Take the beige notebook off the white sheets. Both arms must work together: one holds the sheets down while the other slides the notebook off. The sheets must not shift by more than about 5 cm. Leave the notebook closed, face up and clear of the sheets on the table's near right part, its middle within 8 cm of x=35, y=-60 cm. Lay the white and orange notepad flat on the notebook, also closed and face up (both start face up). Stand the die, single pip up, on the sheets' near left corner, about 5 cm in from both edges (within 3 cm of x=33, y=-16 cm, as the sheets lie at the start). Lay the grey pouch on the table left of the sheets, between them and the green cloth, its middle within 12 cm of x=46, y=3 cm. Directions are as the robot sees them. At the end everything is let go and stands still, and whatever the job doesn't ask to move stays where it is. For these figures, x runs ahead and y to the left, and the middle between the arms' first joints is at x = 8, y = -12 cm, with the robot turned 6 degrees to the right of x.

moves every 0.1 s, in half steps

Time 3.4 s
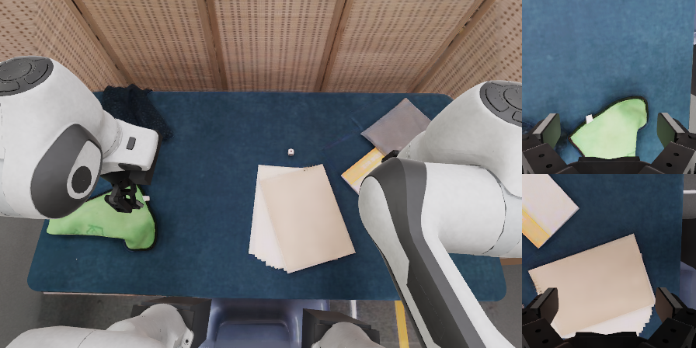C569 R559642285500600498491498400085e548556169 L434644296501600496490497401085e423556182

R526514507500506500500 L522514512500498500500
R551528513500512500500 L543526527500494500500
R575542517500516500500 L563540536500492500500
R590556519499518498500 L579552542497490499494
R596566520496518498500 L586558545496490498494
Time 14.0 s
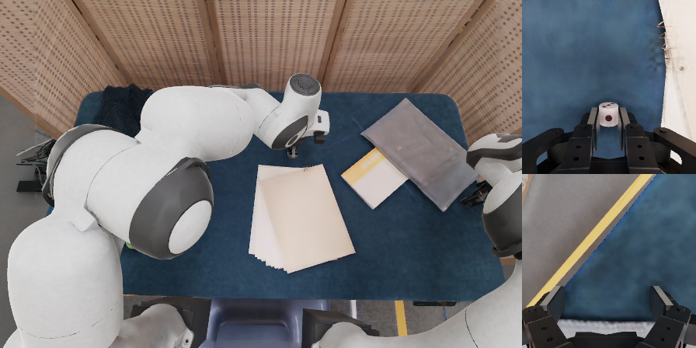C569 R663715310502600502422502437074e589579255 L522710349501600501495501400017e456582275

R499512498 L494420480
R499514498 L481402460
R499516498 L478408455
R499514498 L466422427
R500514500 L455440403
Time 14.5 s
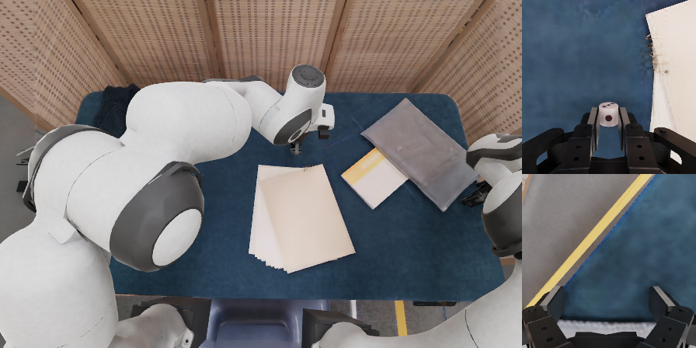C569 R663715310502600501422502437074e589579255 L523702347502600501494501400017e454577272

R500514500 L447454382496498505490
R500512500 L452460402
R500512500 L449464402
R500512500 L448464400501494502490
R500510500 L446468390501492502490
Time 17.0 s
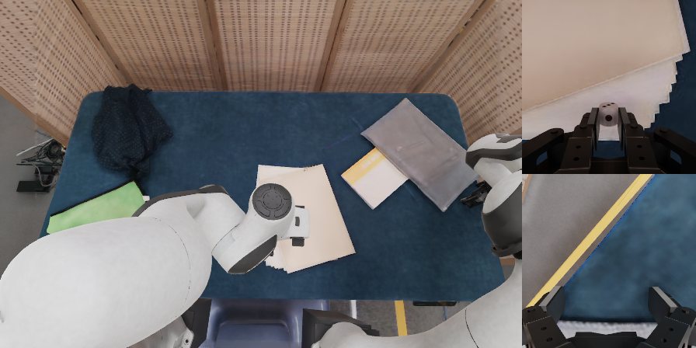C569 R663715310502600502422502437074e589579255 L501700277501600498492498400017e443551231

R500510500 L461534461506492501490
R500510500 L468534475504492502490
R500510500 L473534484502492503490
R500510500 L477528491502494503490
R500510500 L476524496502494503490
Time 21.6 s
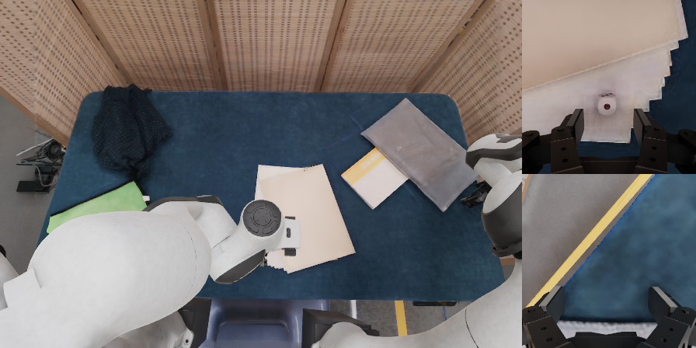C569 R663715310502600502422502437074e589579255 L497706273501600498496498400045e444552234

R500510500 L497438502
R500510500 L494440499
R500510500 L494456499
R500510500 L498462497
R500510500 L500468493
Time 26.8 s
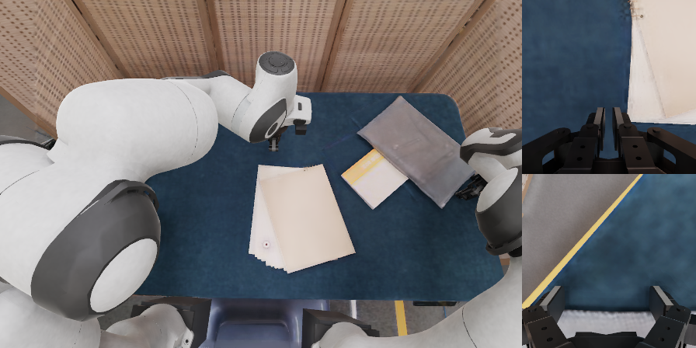C569 R661714316502600503424503435074e588579256 L506689345502600500494500400009e446565262

R501500497 L490508499
R501500497 L490512499
R501500497 L490512499
R501500497 L491510501
R501500497 L493508504
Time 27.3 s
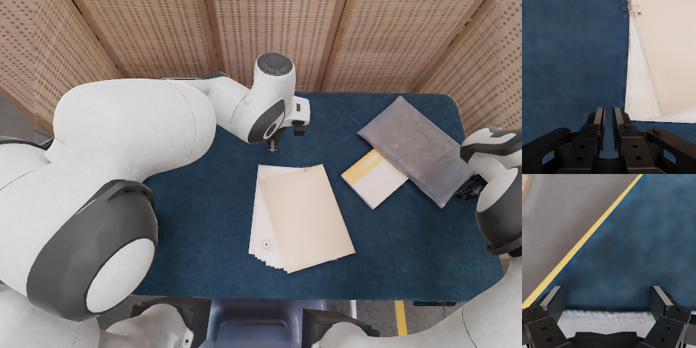C569 R661714316502600503424503435074e588579256 L505690344502600499494499400009e446565262

R501500497 L497506507
R501500497 L500504507
R501500497 L503504505
R501500497 L505504504
R501500497 L505504504
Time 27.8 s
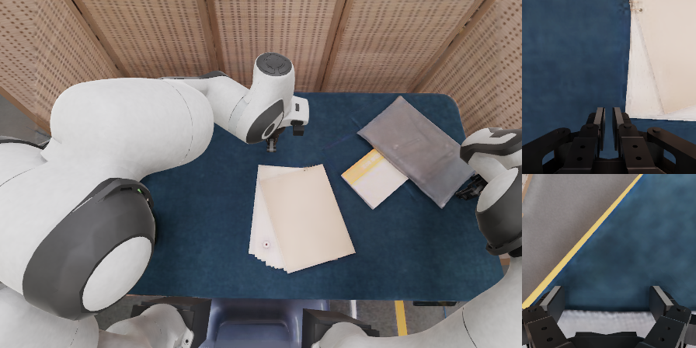C569 R661714316502600503424503435074e588579256 L505690344502600500495500400009e445565263

R501500497 L503504505
R501500497 L502506503
L502506503
L502504503
hold
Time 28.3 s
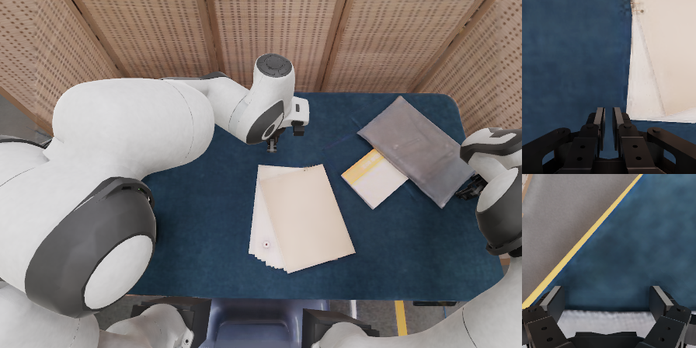C569 R661714316502600503424503435074e588579256 L505691344502600500495500400009e445565263

hold
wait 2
R500500500 L503502524500500500491
R498502504498500501500 L505504544500500500491
R497502507 L506508565500500500491
R495502510497498502500 L503514576
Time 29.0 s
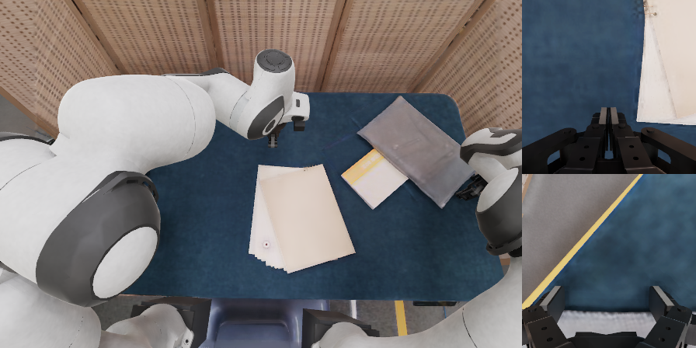C569 R661715315502600503424503435074e588579256 L506691349503600502496502400002e446567265

R494502513 L503518579
R493502519495498503500 L504518578496502505500
R492502521495498503500 L506516577496504505499
R493500526495498503500 L509514577496506505499
R492502529494496502500 L509512577495506503499
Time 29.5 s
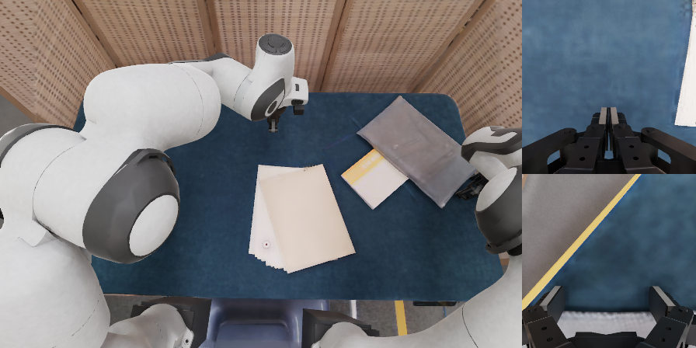C569 R660715316500600502424501435074e588580256 L506694363502600502498502400002e448576274

R490504530494496502500 L511512576497506502499
R490504533496496500500 L511512576498506504499
R488504534 L511512576498508504499
R488504536496496498500 L512510575496508505499
R485504540496494498500 L514510574498508504499
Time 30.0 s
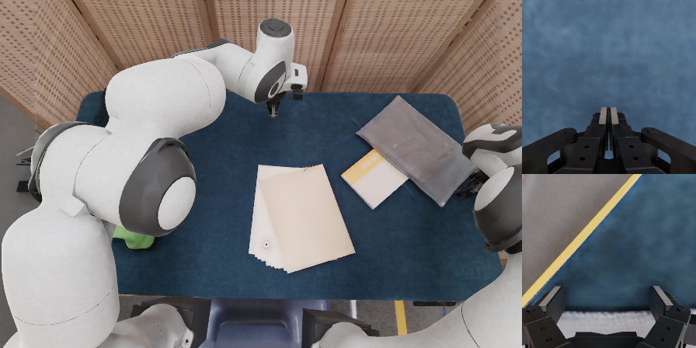C569 R660715317499600501424500435074e588581257 L507696376502600501498501400002e450585281

R484504546496492498500 L514506555498508504499
R500500500500500500500 L500500500500500500499
L500500500
L498494494
L500490496
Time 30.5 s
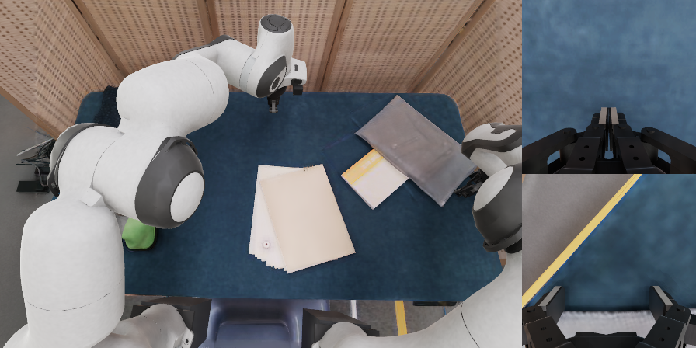C569 R660715318499600501425500434074e588581257 L507698381502600501498501400002e451590284

L500490496
L501490494
L501490494
R499496498 L503490493
R499492498 L503490493
R498492501 L503490493
R499492506500498500500 L503490493
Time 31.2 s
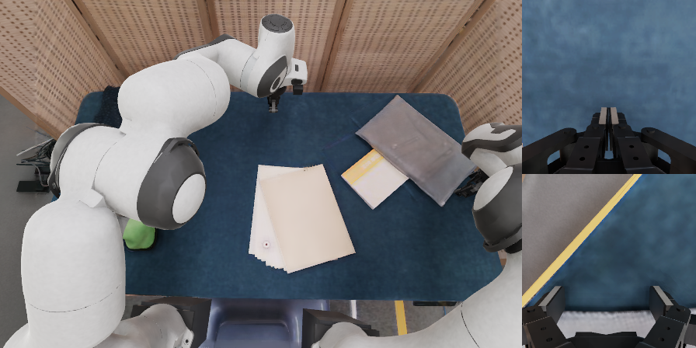C569 R660715318499600501425500434074e588581257 L507697381501600502498502400002e451590283

R496492509 L503492493
R496492512499496498500 L498496494
R495492518 L496500493
R494492520 L496504493
R493492523497494499500 L496504493
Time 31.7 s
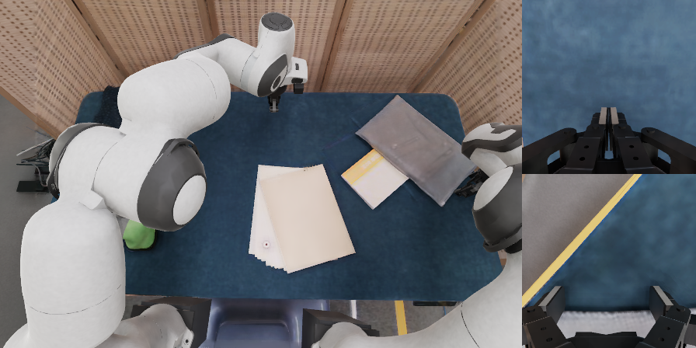C569 R660715318499600501425500434074e588581257 L507697380501600502498502400002e452589283

R492492529497494499500 L498502494
R492492531497492499500
R491492534497492499500
R491492534496492498500
R491492534496492498500
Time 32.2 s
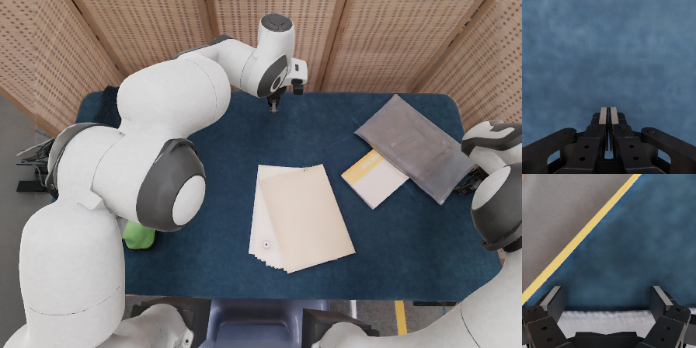C569 R660715320499600501425500433074e588582258 L507697380501600501498501400002e451589283

R491492534496492498500
R490492533496492498500
R489492535496490498500
R490492540496490498500
R487492546497488499500
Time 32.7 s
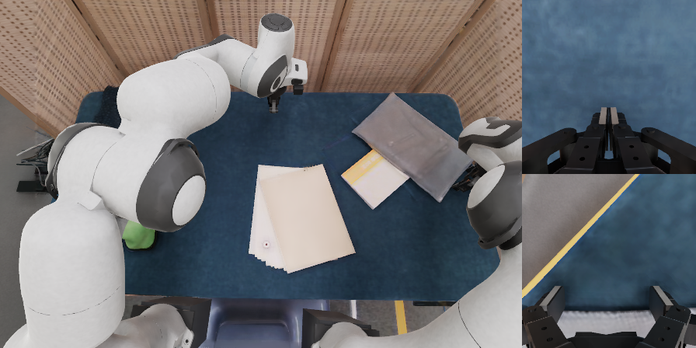C569 R659715323499600501427500432074e588583259 L507697380501600501498501400002e451589283

R486492552497486499500
R484492560496484498500
R482492566496482498500
R481492574496480498500
R479492579496480498500
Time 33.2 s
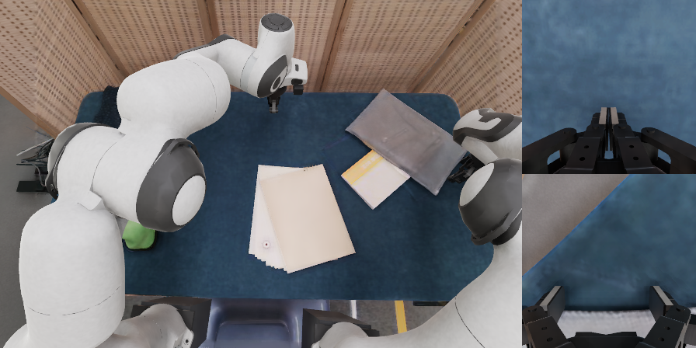C569 R656715331499600501431500427074e588585261 L507697380501600501498501400002e451589283

R476494586498476497500
R477494590498474497500
R474494593498472497500
R472494591496472498500
R500500500500500500500
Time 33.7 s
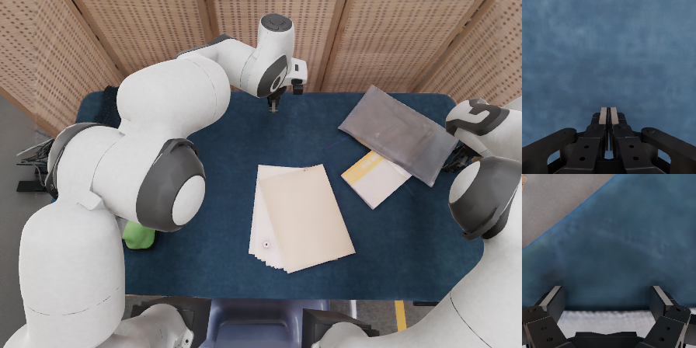C569 R654715340498600501437500423074e587589264 L507697380501600501498501400002e451589283

R500500500
R505500485
R503498486
R503498479
R503498479
R503498479
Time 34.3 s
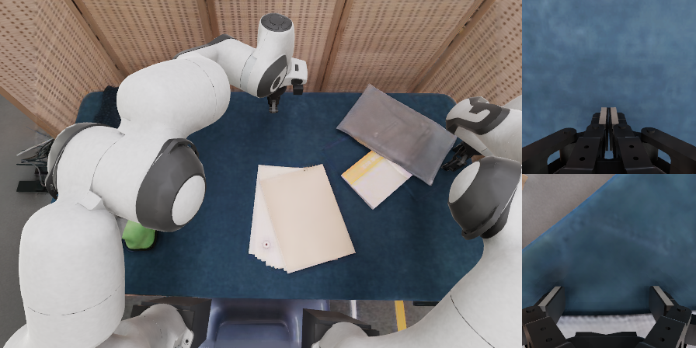C569 R654715340498600501436500423074e588590264 L507697380501600501498501400002e451589283

R502498480
R500500481
R498500482
R498500482
R498492482
R498486482
R498486485499496498500
R496488490498494497500
R494486494496492498500
R492486498496490498500
R490488504495488496500
R490488506495488496500
R488486510495486496500
R487486513495486496500
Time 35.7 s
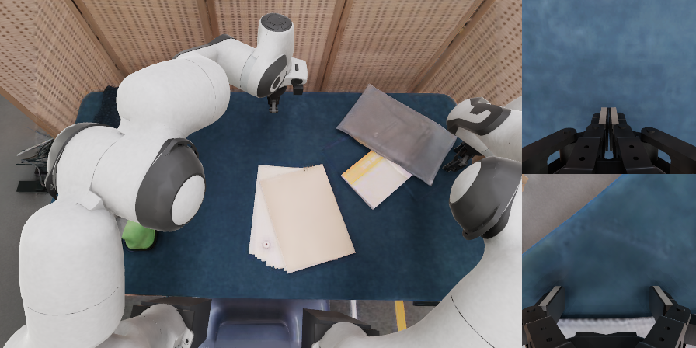C569 R655715340499600501436500423074e588590264 L507697380501600501498501400002e451589283

R486486519495486496500
R485486521496486498500
R486488526496486498500
R488488526496486498500
R489488528496486498500
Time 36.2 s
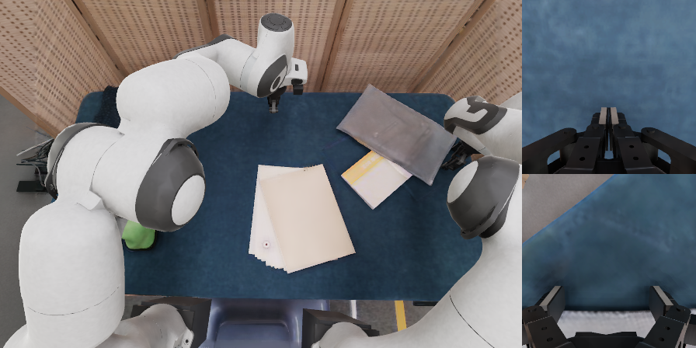C569 R653715341499600500438500421074e587590265 L507697380501600501498501400002e451589283

R492488531498486497500
R489488538498484497500
R486488545498482497500
R484488553496480498500
R481488560496478498500
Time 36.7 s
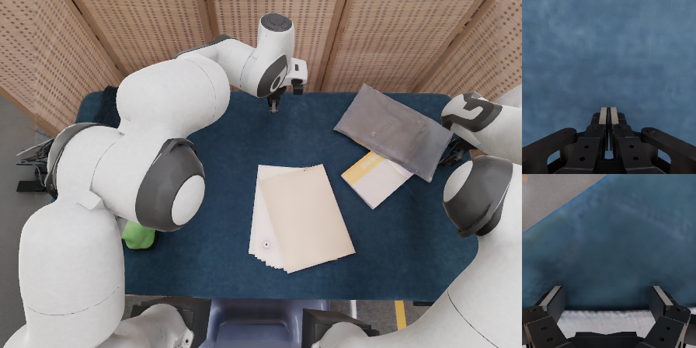C569 R652715345499600500442499419074e587592266 L507697380501600501498501400002e451589283

R481488567498476497500
R478490571498474497500
R477490572498474497500
R472488572497474495500
R469490570497472495500
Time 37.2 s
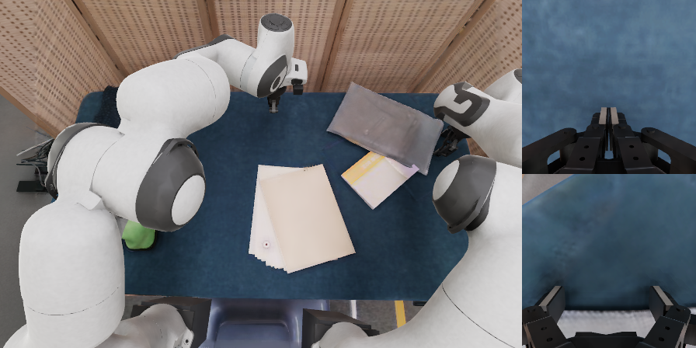C569 R648715355499600500451500413074e587597269 L507697380501600501498501400002e451589283

R464490570498472497500
R462490567498472497500
R461490565498472497500
R458490565498472497500
R455490564498472497500
